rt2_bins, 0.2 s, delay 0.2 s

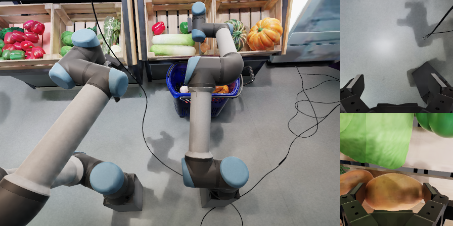R 946 -256 471, 42 -24 -87, 90 0 44, 76. L 331 252 619, 0 0 -100, -65 -76 0, 85. Camera -200 4 1271, 54 -1 -84, -4 -100 -1

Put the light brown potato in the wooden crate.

0 128 128 128 128 128 128 0 128 128 128 128 128 128 0
